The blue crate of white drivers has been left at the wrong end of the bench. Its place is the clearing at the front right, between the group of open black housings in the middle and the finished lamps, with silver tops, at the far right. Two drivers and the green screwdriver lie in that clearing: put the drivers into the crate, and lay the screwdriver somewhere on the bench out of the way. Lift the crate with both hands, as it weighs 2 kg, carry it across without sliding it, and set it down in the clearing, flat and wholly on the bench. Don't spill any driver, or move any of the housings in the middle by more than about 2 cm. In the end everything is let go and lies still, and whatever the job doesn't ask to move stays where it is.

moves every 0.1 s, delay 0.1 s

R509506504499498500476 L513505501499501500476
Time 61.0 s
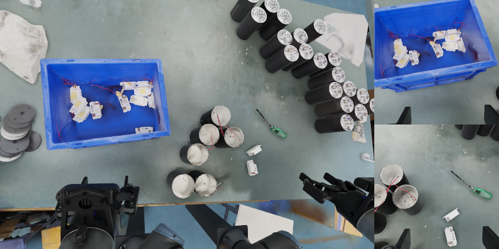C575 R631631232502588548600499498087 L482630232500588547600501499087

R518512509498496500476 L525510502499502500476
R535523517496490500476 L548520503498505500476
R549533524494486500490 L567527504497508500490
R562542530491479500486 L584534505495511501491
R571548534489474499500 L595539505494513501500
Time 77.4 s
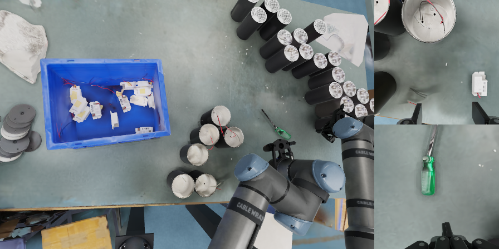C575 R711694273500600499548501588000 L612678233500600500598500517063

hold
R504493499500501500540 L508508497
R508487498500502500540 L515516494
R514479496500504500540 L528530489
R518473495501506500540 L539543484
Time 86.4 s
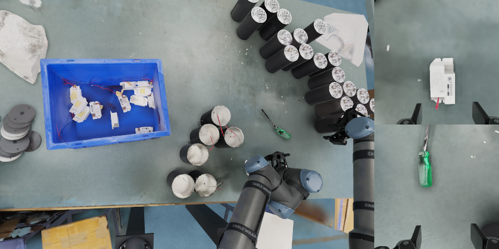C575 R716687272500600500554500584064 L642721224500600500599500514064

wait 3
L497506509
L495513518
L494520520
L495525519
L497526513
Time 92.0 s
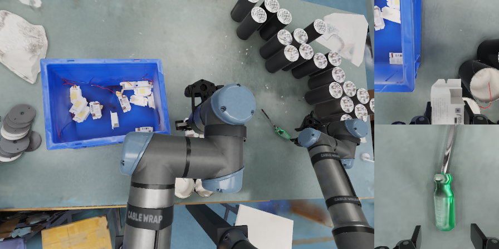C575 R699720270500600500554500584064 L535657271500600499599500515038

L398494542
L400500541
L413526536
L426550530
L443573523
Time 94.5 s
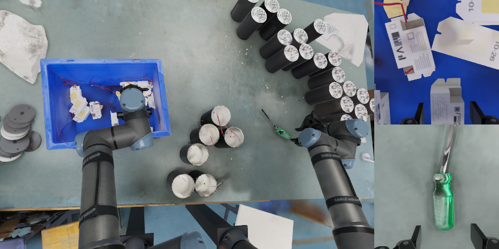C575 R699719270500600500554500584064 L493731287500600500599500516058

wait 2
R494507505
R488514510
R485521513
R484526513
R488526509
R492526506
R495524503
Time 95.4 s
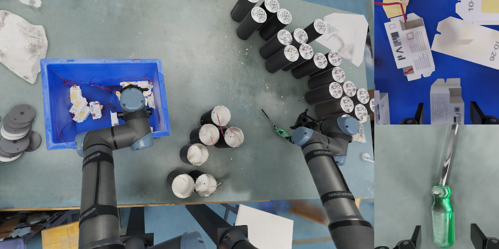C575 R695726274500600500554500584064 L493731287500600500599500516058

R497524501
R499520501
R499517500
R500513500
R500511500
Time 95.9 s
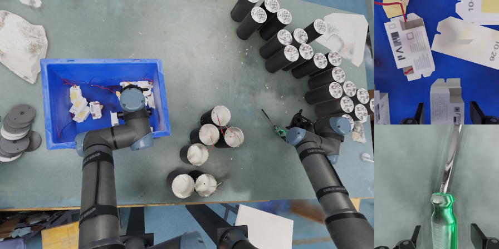C575 R694732274500600500554500584064 L493731287500600500599500516058

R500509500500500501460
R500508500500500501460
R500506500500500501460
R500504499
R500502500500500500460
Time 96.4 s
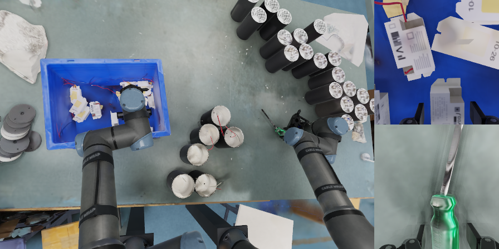C575 R694734274500600500554500584040 L493731287500600499599500516058

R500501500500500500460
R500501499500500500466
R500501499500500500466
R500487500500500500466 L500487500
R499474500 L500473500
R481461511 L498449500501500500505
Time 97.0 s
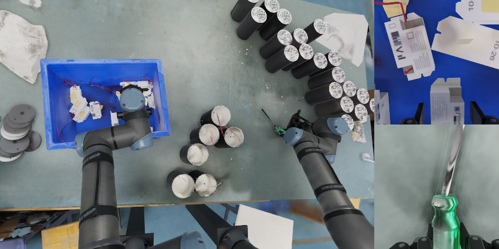C575 R694734274499600499554501584034 L493730287500600499599500516058

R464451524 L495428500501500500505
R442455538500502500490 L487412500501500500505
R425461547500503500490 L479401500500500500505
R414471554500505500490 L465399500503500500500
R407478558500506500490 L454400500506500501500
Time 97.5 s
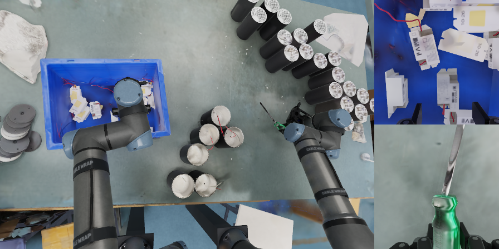C575 R679722283499600499555501584034 L489706287500600500599500516063

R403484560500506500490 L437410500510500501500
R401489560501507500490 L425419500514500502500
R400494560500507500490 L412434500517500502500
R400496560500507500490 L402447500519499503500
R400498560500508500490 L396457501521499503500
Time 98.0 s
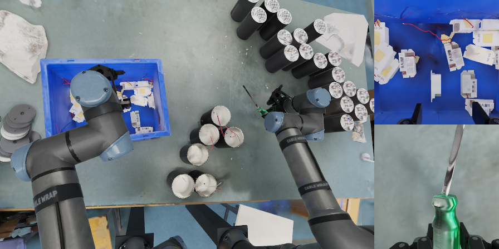C575 R650718300500600499561501580034 L468682287498599513599500516064

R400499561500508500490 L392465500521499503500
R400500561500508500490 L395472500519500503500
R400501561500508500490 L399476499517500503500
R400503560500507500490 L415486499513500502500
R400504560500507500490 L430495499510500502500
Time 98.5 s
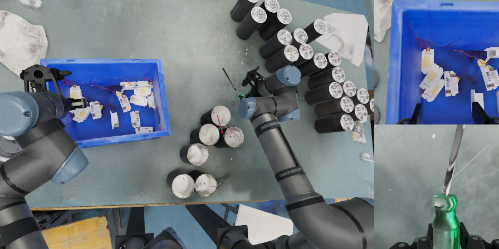C575 R620718317500600499567501574034 L437672286495595532599500517064

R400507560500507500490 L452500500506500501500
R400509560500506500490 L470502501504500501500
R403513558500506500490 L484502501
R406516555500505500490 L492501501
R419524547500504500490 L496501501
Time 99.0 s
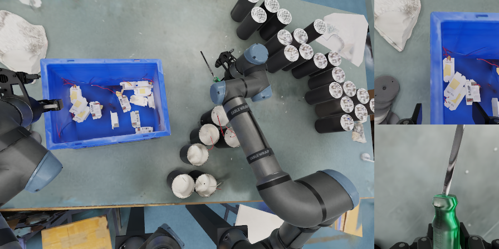C575 R590721335500600499572501570034 L426672285494593537599500517064

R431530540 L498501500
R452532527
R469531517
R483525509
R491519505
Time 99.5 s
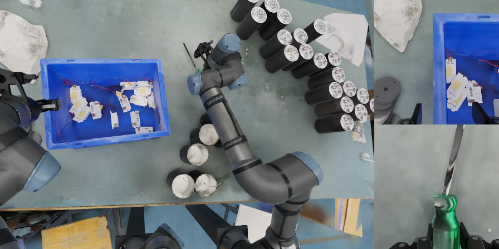C575 R573730344500600499573501568034 L425672286493593537599500517064

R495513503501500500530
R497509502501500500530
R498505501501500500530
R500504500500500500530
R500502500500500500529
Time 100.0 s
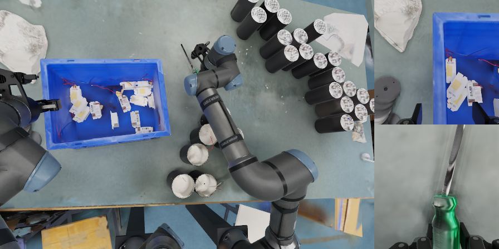C575 R572734344500600500573500568050 L425672285494593537599500517064

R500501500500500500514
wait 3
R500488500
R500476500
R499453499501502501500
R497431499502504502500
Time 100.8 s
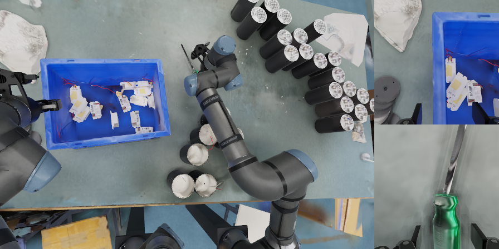C575 R572732344500600499573501568064 L425672285494593537599500517064

R492414496504508504500
R487403492506511505500
R479399485508514506500
R471398480509516506500
R461405470510517506500
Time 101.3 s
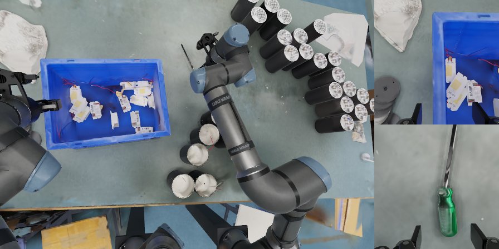C575 R569706342496600505580500560064 L425672285494593537599500517064

R452411464511518507500
R441423455513519507500
R434434449513520507500
R428447444513520506500
R424457440513520505500
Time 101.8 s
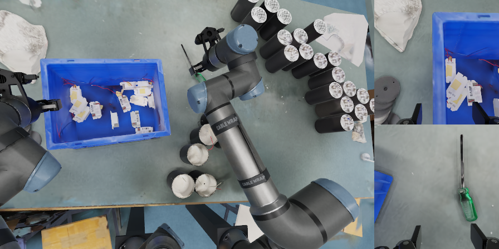C575 R552683329491598518590500543064 L425672285494593537599500517064

R421464438513519505500
R420468437513518504500
R423474439511516503500
R428479442510514503500
R441491453507511502500
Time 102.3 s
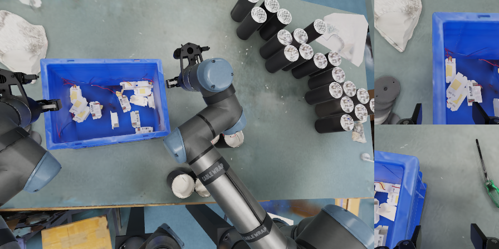C575 R529674310492595531597500526064 L425672285494593537599500517064

R453501462506508502500
R469504475504505501500
R482504485503503501500
R490501492
R496499496
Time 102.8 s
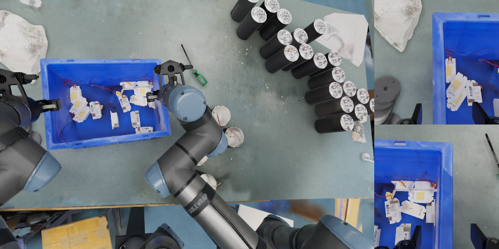C575 R518674301493593536598500519064 L425672285494593537599500517064

R498498498
R499497499
R500497499
R500498500
hold
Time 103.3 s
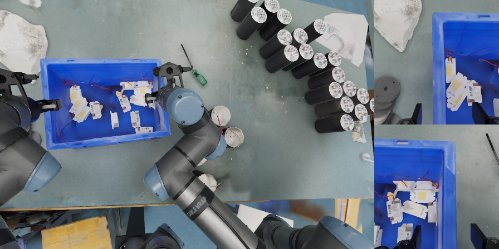C575 R518674301493593537598500519064 L425672285494593537599500517064

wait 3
R504509497 L497509501500501500500
R508517494499502500500 L494518501500502500500
R509524493 L493525501
R508527493 L494530500499503499500
R506526495 L496529500
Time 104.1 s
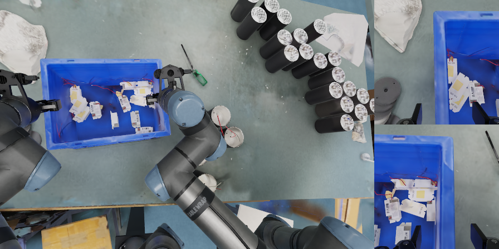C575 R519678299493593536598500518064 L424676286494592538599500516064

R503525497 L498528500
R502524498 L499526500
R501525499 L500526500
R501523499 L500522499
R500520500 L500519499
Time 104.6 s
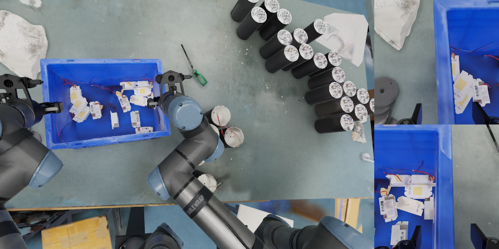C575 R520684299493593537598500517064 L423683286495593537599500514064

R500516500 L500516499
R500514500 L500513499
R500512500500501500460 L500511499500500500460
R500510500500501500460 L501510499500500500460
R500508500500501499460 L501508499500500500460
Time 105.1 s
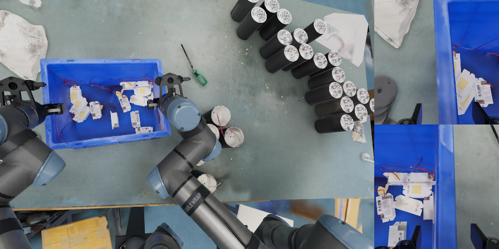C575 R520688299493593537599501517064 L423686286495593537599500514063

R500506500 L501506499
R500505499500500499460 L501504500500500500460
R500504499500500500460 L501503500499500499465
R501504499500500500474 L500503500499500499476
R501504499499500500476 L500502500499500499476
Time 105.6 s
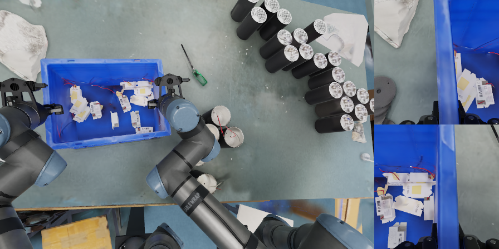C575 R520689299493593537599500517024 L423687286495593537599500514022

R501504499499500500476 L500502499499500500477
R501504499499500499476 L500502499500500500477
R501504499 L500502499500500500477
R501503499 L500502499
R501503499 L500502499
R501503499 L500502499
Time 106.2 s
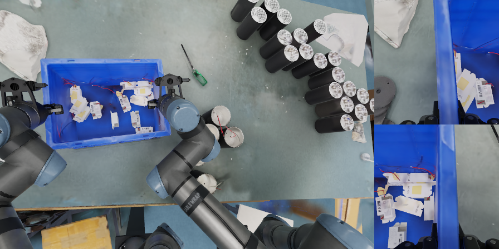C575 R520689299493593537599501517024 L423687286495593537599500514022

R501504499 L500502499
R501504499 L500502499
R501495500 L500493499
R501486500 L500484499
R502469500 L500468499
R501453500 L500451500
R504432500 L503430500
R509418500 L507416500
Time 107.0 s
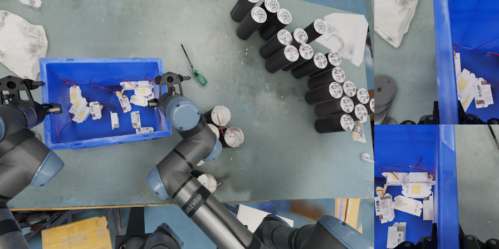C575 R520682298494593536599499517024 L424681286496593536599499514022

R519409498 L518407498
R529404497 L527402496
R543406495 L542404493
R555410493 L553408491
R569420491 L567418489
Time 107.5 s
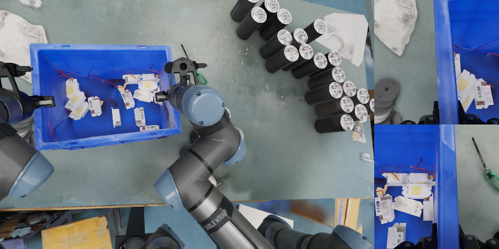C575 R528656298494593536599499517024 L431655285496593536599499514022

R579429489 L577427487
R588441488 L586439485501499501490
R594450487 L592449483
R599461486 L597459482
R602471485501499501490 L600468482
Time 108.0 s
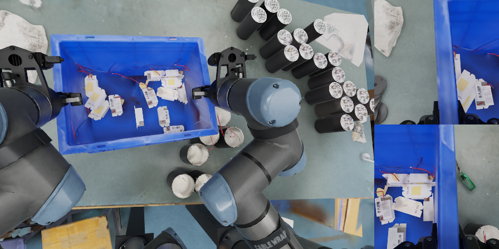C575 R553637295494593536599500517024 L456636282495593537599500514022

R604480484 L602477481
R605486484 L603484481500499500490
R606490484 L603489481
R606493484 L604492481
R606495484 L604494480
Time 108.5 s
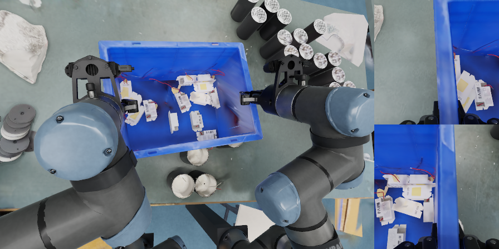C575 R584633292493593536598500518024 L488631278495593536599499515022

R606496484500499500490 L604495480501498501490
R606497485 L604496480
R606497485 L604496480
R606498485 L604496481
R607498484 L604496481
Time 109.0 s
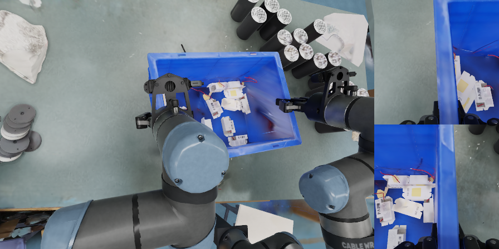C575 R615633288493593536598501519024 L519631273494593536599500516022

R607498484 L604496482
R607498484501499500490 L604496482
R607498484 L604496482
R607498485 L604496482501499500490
R607498485 L604496481
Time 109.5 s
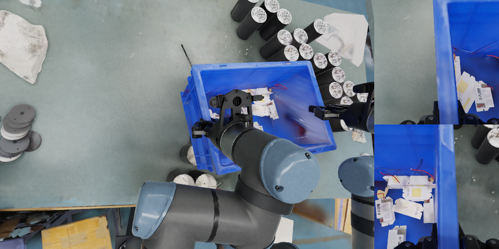C575 R647633284492593536598501519024 L551631269494593536599500516022

R607498485 L604496481
R607498485 L604496481
R607498484 L604496482501498500490
R607498484501499499490 L604496482
R608498484 L604496482
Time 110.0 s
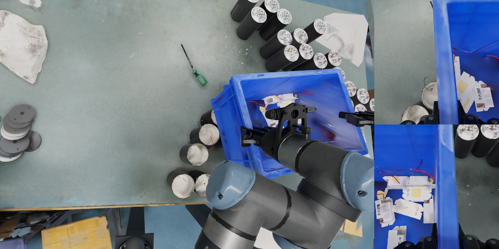C575 R679633281492593536598501520024 L583631264494593536598500517022

R608498484 L604496482
R608498484 L604496482
R603511485 L599508483
R598524485 L595521483
R582548488 L578545486
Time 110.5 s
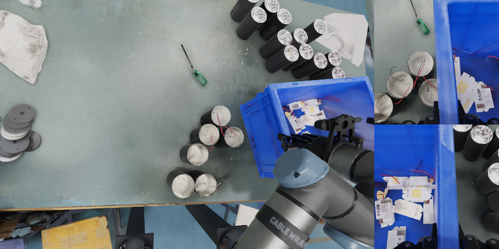C575 R710634277492593536598500521024 L615633260493593536598500518022

R567567490 L564564488
R550580493 L546577492
R536588494 L532586494
R525588496 L521585496
R517585497 L513582497
